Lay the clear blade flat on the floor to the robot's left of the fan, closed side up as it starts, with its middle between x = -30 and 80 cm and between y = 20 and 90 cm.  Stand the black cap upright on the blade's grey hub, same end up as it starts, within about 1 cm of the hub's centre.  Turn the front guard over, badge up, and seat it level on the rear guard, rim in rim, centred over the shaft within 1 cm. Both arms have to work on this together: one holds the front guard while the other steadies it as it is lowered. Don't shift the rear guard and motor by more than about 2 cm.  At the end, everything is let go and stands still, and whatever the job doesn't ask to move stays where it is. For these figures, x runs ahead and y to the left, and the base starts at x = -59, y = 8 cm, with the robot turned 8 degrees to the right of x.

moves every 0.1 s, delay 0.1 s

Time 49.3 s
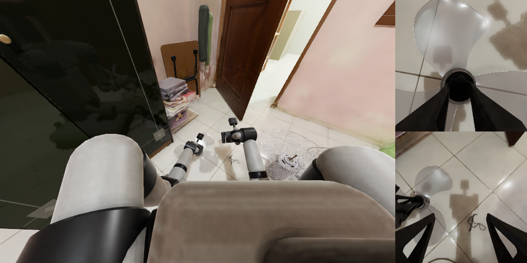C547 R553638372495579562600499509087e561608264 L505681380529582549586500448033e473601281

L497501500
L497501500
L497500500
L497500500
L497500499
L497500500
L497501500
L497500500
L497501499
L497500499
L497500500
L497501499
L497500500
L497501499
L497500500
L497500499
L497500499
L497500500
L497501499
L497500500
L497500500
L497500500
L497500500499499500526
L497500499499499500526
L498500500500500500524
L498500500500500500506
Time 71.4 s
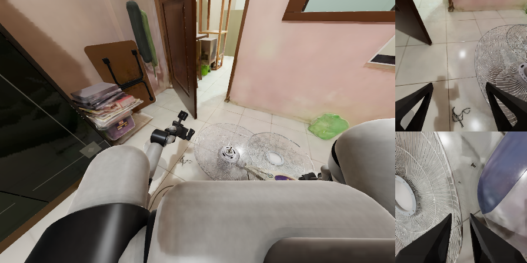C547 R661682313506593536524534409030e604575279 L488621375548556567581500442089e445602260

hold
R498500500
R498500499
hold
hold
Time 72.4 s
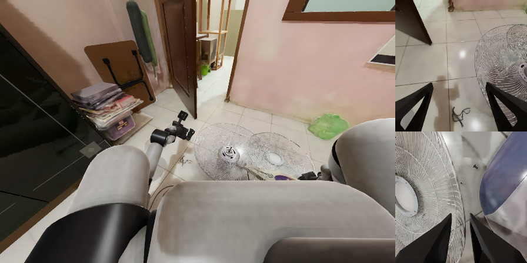C547 R662681314507593537524534409030e604575280 L487621375548556567581500442089e445602260

R498500499
hold
hold
R500500499499500500470
R500500499499500500470
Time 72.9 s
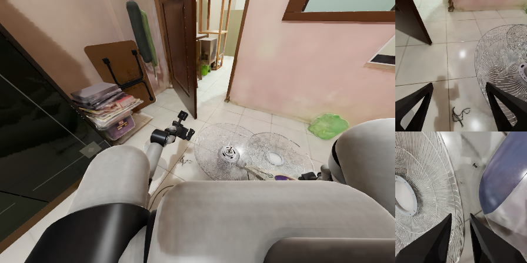C547 R661682314506593536524534409017e604575280 L487621375548556567581500442089e445602260

R499499500499500500483
R498501498499500501488
R498501498499500501488
R498503495499500500488e500499500
R503500500503500502490e504502500
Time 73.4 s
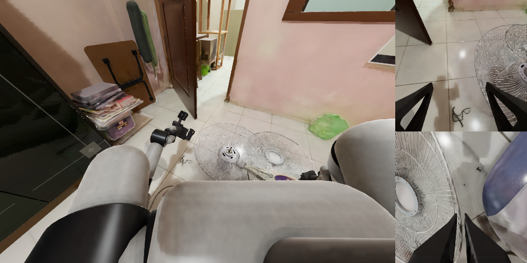C547 R662681315506593537524535409012e604577278 L487621375548556567581500442089e445603260

R511496507507500503490
R520486512512501504490
R524480516515502504490 L502503501
R516488505508501502492 L501503500
R512484504507501501493
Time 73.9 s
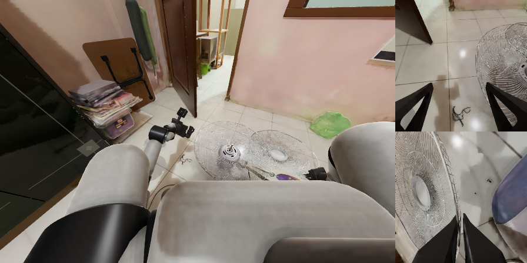C547 R669668319502586550521549415007e606574275 L487615375548556568582500442089e444600262

R508473512510501503493 L502501499
R510464514512502503493 L502499499e495498502
R517454515509502500493e493512495 L502499499e494499503
R515452514505500498493e491514497
R507462511
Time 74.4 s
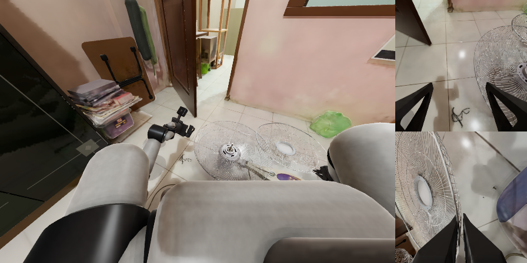C547 R675651322502580560518559421007e607575273 L488614375549556567581499441089e443600262

R498484506
R502477506502499501493
R507464506502498500493
R512453508503497499493
R512464507503498498493
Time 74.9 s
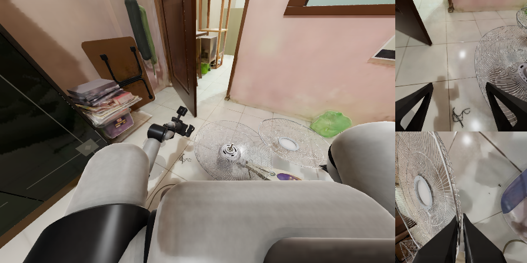C547 R673642323496581558519558420007e606575274 L487614375549556567581500442089e443600263

R511466506503499498493 L501498499497500500500e493495506
R507464505502498499493 L501494498494501500500e492493511
R507457507502497499493 L501490499494501500500
R510464507503498498493 L502494499497501499500
R504465506503496498493 L504493497494502498493
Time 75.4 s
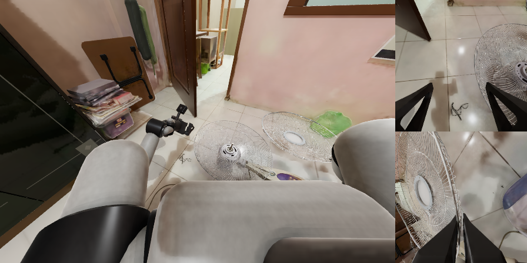C547 R677627324496581559523558422007e609570273 L487612375547561563582496442089e441597267

R495464505502492500493 L505488496490503498493
R491461503501490500493 L504481498490502497500
R483461501500485499493 L505477498489502497496
R473462502501482499493 L505478493484503497500e495457521
R468467503501482499493 L506472495484504497492e493451523
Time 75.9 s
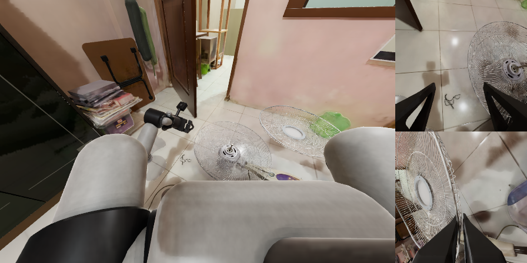C547 R669618327483580558538559429007e613571266 L489612371552572546579480442078e440594275

R469472501500483499493 L504469497487503498495
R477478501500488500493 L500479497490501499500
R475477505502489500493 L506481495490502497495
R471478506503488499493 L508483494488503496495
R468480506503487500493 L507482494488503497500
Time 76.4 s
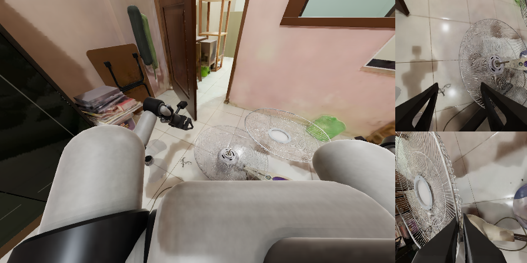C547 R655619328471580552555559440007e615574255 L488613369554579529578467446068e439586284

R468483505503489499493 L507478498491502497496
R467488504503490497493e511485468 L503483497490502499500
R462490503503488498493 L498486497489501500500
R476495501502492500493 L498490500494501500500
R476490506505494500493 L499488501495500500495
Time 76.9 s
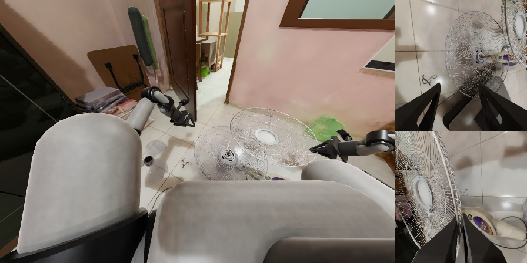C547 R639616330464580549567558453007e618570244 L491605367557581514574456449064e435573293

R470486509506493499493e502495486 L501488497491501499495
R459487509506490499493e502494485 L503486496489502499500e495464515
R474492505504493500493 L499487500494501500500
R474492505505493501493 L498486502495500500495
R469489507506492499493 L501488498491500499495e500471510
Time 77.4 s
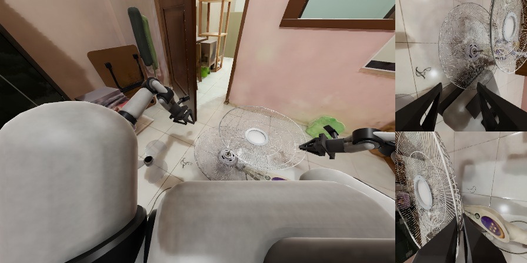C547 R627613332461578549573559465007e618570240 L491600365559581501572447455057e434560298

R460488508506490499493e502494491 L502486497489501499500e501461513
R475490506504495500493e504491494 L500485501495500499500
R475491505504494500493 L500486503497500499500
R471493504504493499493 L502493499495500498500
R470490506505492499493 L503495497494501498500
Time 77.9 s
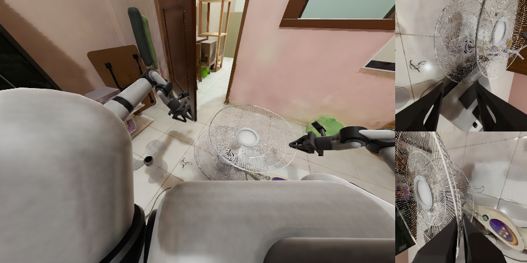C547 R612611335457577548579558478007e618569238 L491596364559580490572442462053e434549302

R477489507505495500493 L504493498496501499500e504479505
R486491506504497500493 L503492500
R487492504503497500493 L503494501
R488493504503497500493 L504498501
R487493504503497500493 L504500500e501483500
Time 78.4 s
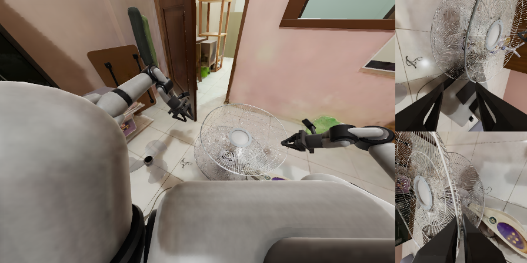C547 R604610336455575548581557486007e618569237 L491594364559580487572441462053e435542303

R490493504503497500493 L503500500e501479500
R490493504502498501493 L499496502
R490493504502498501493 L498494505
R489492504503498501493 L501498502
R490493504502497501493 L502500501e504484501
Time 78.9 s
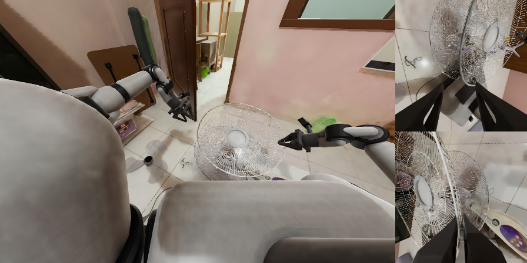C547 R601609337454575548582557490007e618569238 L492594363559580486571441462053e435537303

R494494504 L502500501e504484501
R497494504 L500496502
R498493503 L500494505
R498494503 L501498503
R498496502 L502498502
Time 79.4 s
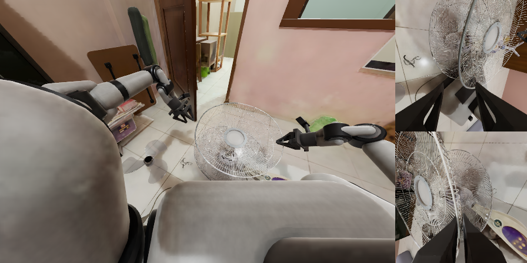C547 R599608337453575547582557491007e618569238 L492595362559580485571441463053e436535303

R498496502 L502498502
R498496502 L502499502
R499496502 L502499502
R499496502 L502499501
R499496502 L502499501
R498496502 L502499502
R498496502 L502499502
R499496502 L502499501
R499496502 L502499501
R499496502 L502499501
R499496502 L502499501
R499495502 L502498501
R498496502 L502499501
R498496502 L502499501
R498496502 L502499501
R499496502 L502499502
R499496502 L502499501
R499496502 L502499501
R498496502 L502499501
R498496502 L502499501
R499496501 L502499501
R499496501 L502499501
R499497501 L511508504500501498492
R499497501 L519516506500501498492
R499497501 L517513504500501498495
R498497501 L518513501500502498494e511497506
R498497501 L515514502500501499494e511494505
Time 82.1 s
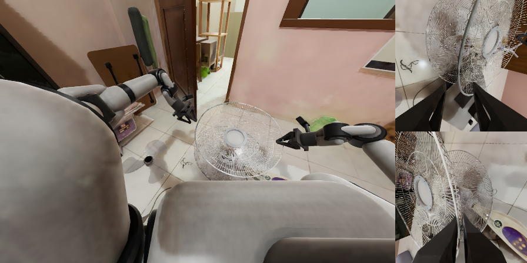C547 R599608337453574548582557492007e618568238 L497600364560578485570439462042e439537305

R499497501 L514511503
R499497501 L516506503
R499497501 L512506501
R499498500 L508508500
R499498500 L506509499e504496501
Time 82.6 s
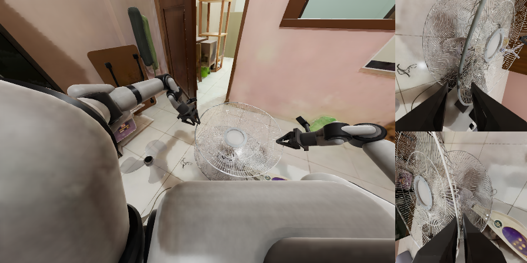C547 R599608338453574548582557492007e618568238 L502603365561578486569439462038e442537306

R498498500 L506509498e505495501
R499498500 L507505499
L510500501
R499498500 L508501500
R499498500 L505501500
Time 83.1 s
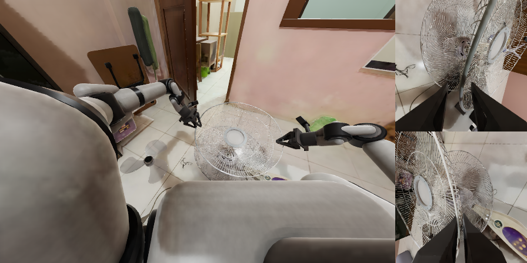C547 R599608338453574548582557492007e618568238 L504607365561578485569439462038e444537307

L503501501
R499498500 L502500500
R499498500 L502500500
hold
R499498500
R499498500
R499498500
hold
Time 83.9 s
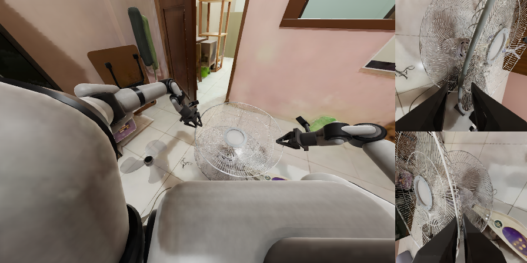C547 R599608338453574548582557492007e618568238 L504607365561578486569439462038e444537307

hold
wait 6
L500499500501501500462
L500499500501501500462
L499500500500500500476
L499499500500500500492
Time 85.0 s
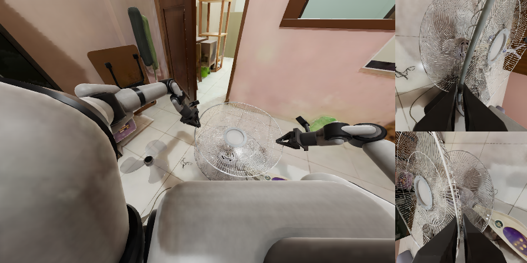C547 R599608338453574548581557492007e618569237 L504607365561578486569439461009e443537306

L499499500500500500492
L498499500500500500492
R501493501506500498493 L499493501505500498492
R501487502512500497493 L499487502511500497492
R499484502517500496493 L498480500516499495492
R497484502519500496493 L497479500517499494492
R498482502520500496493e477526479 L497477500518500494492
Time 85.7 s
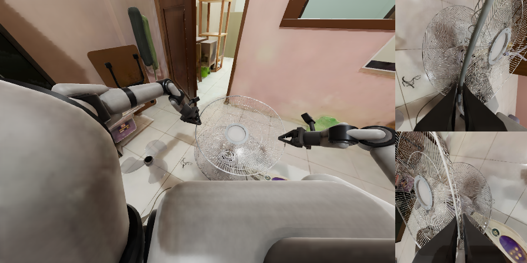C547 R599601339457565563585552504008e613575232 L505601367565576503566446448009e435534300

R500483501519500496493e476525480 L496479501518500494492
R499482501519500496493 L498478501519500494492
R500482502519501495493 L498478501519500494492
R499484501518499495493 L498479499519501496492
R500485500517498494493e481512485 L498481498518501496492
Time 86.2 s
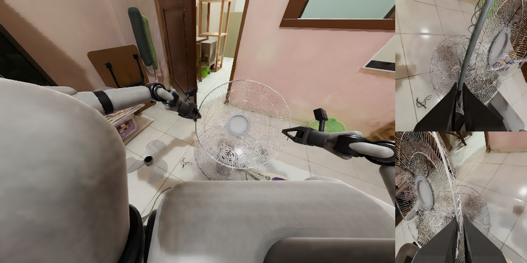C547 R600590341462543582589540521008e604584223 L505591368572564528562460432009e424531290

R500485500516498492493e482512488 L499480500519502497492
R498484501515497491493 L498478502520502497492
R498485501514497490493 L498479501521502499492
R498488500514498490493 L498482499521502499492
R498492499513499490493e483510491 L499485498520502499492e491505487
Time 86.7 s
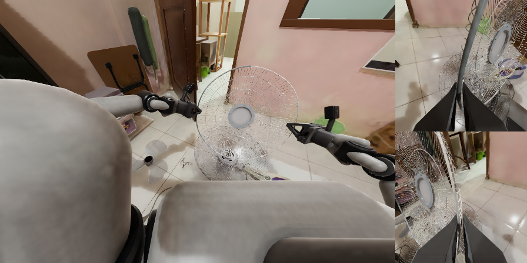C547 R600580342463523590592519533008e597588217 L505582368576547545559482421010e418530282

R499494498513499490493e481511492 L499486499520502500492e492507488
R500495499514500490492 L499487499521502500492
R500495500514501489492 L500487499522502499492
R500500500513500488492 L499491498521503500491
R500504499512498488492e487508498 L500494497520505501491
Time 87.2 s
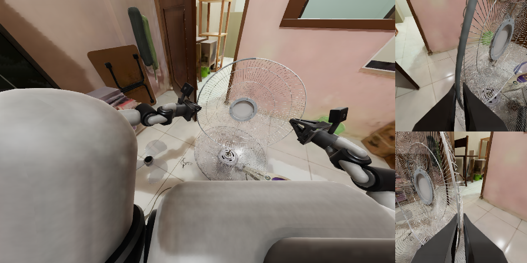C547 R599575341464504593593495536009e590592213 L505577369577526558558509419010e416534278

R500505498512495487492e488510502 L500497495519508502491
R499504498512493487491 L500498496519509502490
R498504500512493485490 L502498496520510503490
R498506500511494485490 L500501498520509505490
R497510500511495484490e494509512 L500504497520509506490
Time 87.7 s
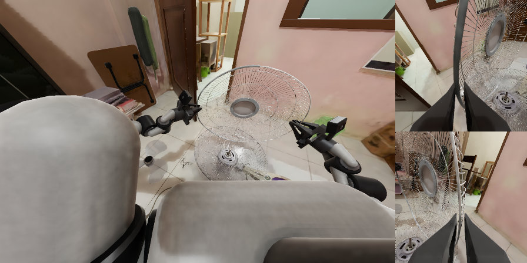C547 R599576340455490589586469540013e587595214 L506577366584508554548535420015e416541278

R496512500511495483490e491512514 L500504497521508506487
R497513499511496483492 L499505498521506506491
R498513499511498482491 L499507498521505506490
R497517500510499482491 L499508499521505507490
R496518500510499482490e493509517 L498511499521504508490
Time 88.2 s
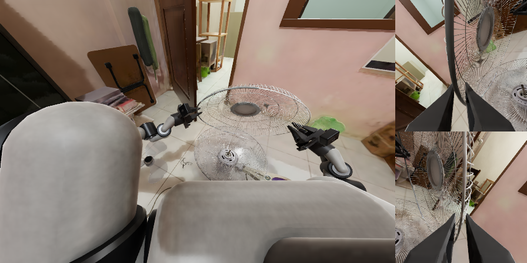C547 R598580338448483583573440534018e584599220 L506580365589495546538563433019e418551280

R497519500511500481490e491510519 L498512499521503508490
R496521500510500481489 L497513500522502508489e505527498
R496523500510501481489 L497514500522501508489e505531495
R497522500510503482487 L496517499520500508488
R496526501510503483487 L496520500520500508490
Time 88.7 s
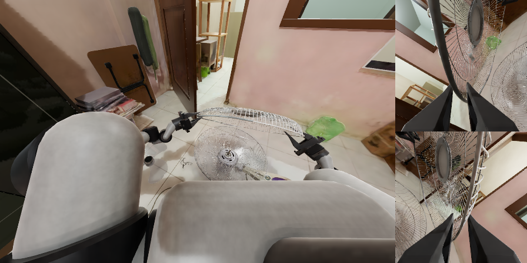C547 R599586337445478581554417515024e581603229 L506586362591486540531585458023e421564280

R495525501511502483486 L495516503521500508490e512533494
R496519503505500488485 L496508504514499505486e509529491
R497518503503500490485 L496508503511499504486
R497518501504499489484 L495509504512499505486
R496521502504500488484 L496508505513499506490e514523495
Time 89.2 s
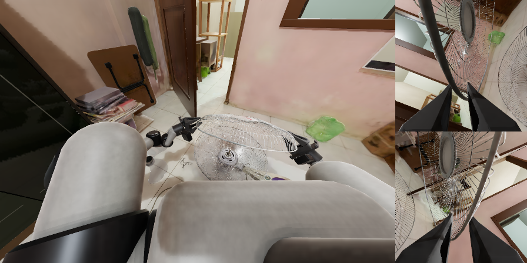C547 R598591336444471578542409496027e579606239 L506593361592482535527594480026e426577277

R496518503501499489490 L496504505510499505490e514524493
R497519502500500490490 L496505506508498504490
R498520501501500489490 L497505505509499505490
R495521502501500489490 L496504505511499504490
R494520503499499489490 L495502506510499504490e518519496
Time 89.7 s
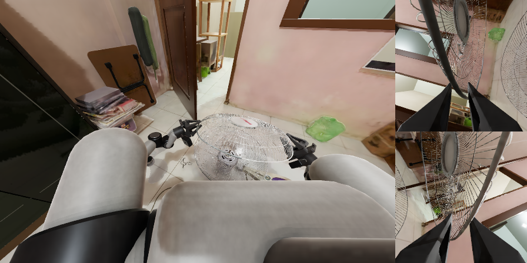C547 R598594336442466574534407484029e578606246 L506597361592479532524597493027e432586275

R497516502497499491490 L496500506506498504490e513514497
R499516501494500493490 L497499506502498503490
R498515502493500493490 L497497506502498503490
R497515502493500494490 L497495507502498503490
R498516502493500494490 L497496507502498503490
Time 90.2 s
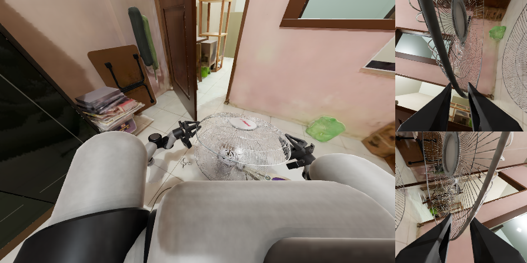C547 R598594336441466573531407481029e580606247 L505598361592478531524597496027e436590274

R498516502493500494490 L496495507502498503490
R498517502493499494490 L496495506502498503490
R498516502493499494490 L496496506502498503490
R497516502493500494490 L497495507502498503490
R497516502493500494490 L496494507502498503490
R497516502493500495490 L496494507502498503490
R497516502493500495490 L497495507502498503490
R497516502493499495490 L496495507502499503490
R497516502493499495490 L496495507502499503490
R497516502493499494490 L496494507502498503490
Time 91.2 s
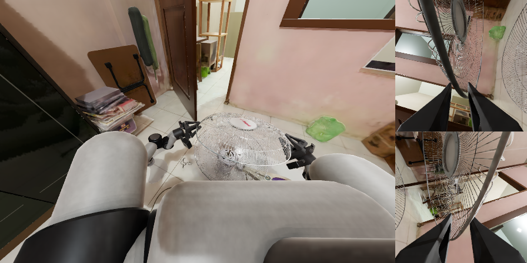C547 R598594336441466573530407481029e580606246 L505598360592478531524597496027e436591274

R497516502494500495490 L497494507503498503490
R497515502494500495490 L497494507503498503490
R497516503493500495490 L497494507502498503490
R497515502493499494490 L496494507502498503490
R497516502493499494490 L497494507502498503490
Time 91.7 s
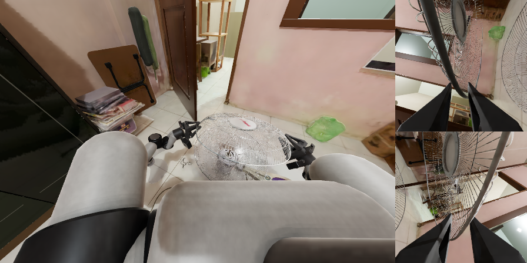C547 R598594336441466573530407481029e580606246 L505598361593479531524597496027e436590274

R497516502493499495490 L497494507503498503490
R497515502494499495490 L496494507503498503490
R497515502494499495490 L496494507502498502490
R497515503493500495514 L496494507502498503490
R497515503493500495505 L496494507502498502490
R497514501494499495500 L496494507502498502490
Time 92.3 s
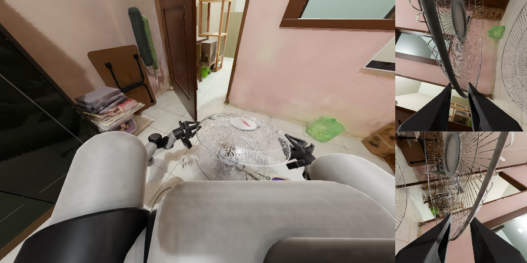C547 R597599337440475576525404488037e580606246 L505597361592478532524597497024e436590274

L497498505502499503491
L497499504501499503492
L497499504501499503492
L497499504
R500498501496500501500 L497499504505499501490
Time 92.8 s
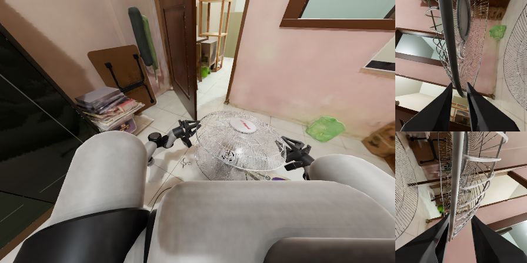C547 R597600336439476575525404489035e582605243 L505597361592478531524597497023e440593274

R500498502492500503500 L496500504510499500490
R501498501490500503500 L497501503512498499490e565539498
R502502499488500503500e528491465 L499506502509497498490
R502501499492500503483e521495475 L500506504504497498490
R497504498497498501483 L498505505502498501490e513511503
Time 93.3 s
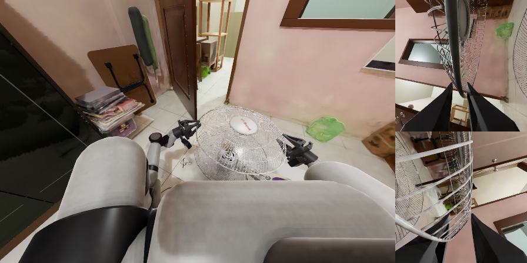C547 R598595337440483578529404502035e588601235 L505594360591469526529595512023e456601274

R498509499499500500483 L497503506501498503490
R498506500 L497502506501498503490
R498506499 L497501506501498503490
R498506500 L496502506501497503514e495499500
R498506500 L496502506500497503508e493499500
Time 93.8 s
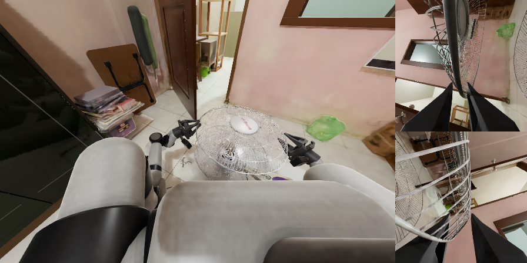C547 R598595337440482578530404501032e589600233 L505594360592470526528595512025e460603274

R498506500498499500485 L497501505501498502505
R498505500498499500487 L497500503
R498506500498500500487 L497500504e494499500
R498506499498500500487 L497498504e491499499
R498506499503500499490 L497498505496498501500e488499497
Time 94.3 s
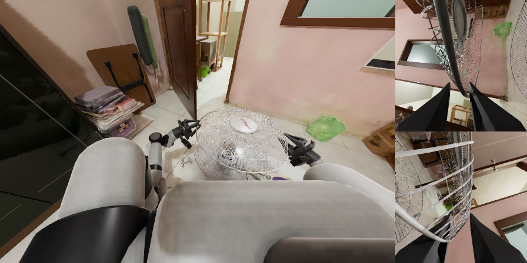C547 R598595337440482578530404501031e589601235 L505595361592472527526596512031e459603274

R498506499507500497490 L497498506492498503500e481498494
R497508498509500496490 L497501506490498505500
R497505499510500496490 L496502505489498505500
R497505500505500498490e494504510 L496500505494498503486
R497505501e502500498 L496500504499498502486
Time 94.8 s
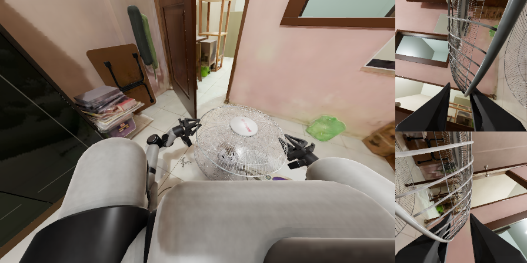C547 R597595336439473575527405486031e584604241 L505595361593480531521598497025e452601272

R499505501 L497499503501499501492
R499507500 L497498503501499501495e494498500
R498507500 L497498503501499501495
R498507500 L496497504501498501495
R499507500 L497497504501499501505
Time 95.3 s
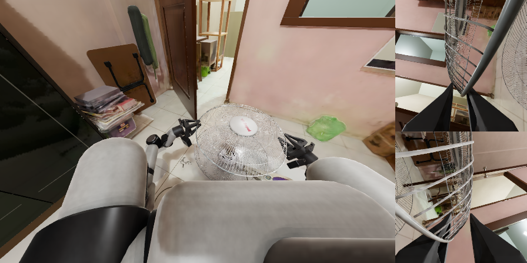C547 R597595336439472575526405486031e584604241 L505595361593480531522598498022e451601271

R499507500 L498498504
R498507500 L497499503
R498507500 L497498503
R499507500 L498499503
R498507500 L497499503
R498507500 L497499503
R498507500 L498499503
R499507500 L498499503
R498507500 L498499503
R498506500 L497498503
R499506500 L497498503
R499506500 L498499503
R499506500 L498499503
R499506501 L497499503
R499506501 L498499503
R498506500 L498499503
R498506501 L498499503
R499506501 L498499502
R499506501 L498498503
R498506500 L497499503
R498506500 L497499503
R498506501 L498499503
R499506501 L498499503
R499506500 L498499502
R499508501497500499514 L497502503499499501500
R499511501496500500500 L497506503497499501500
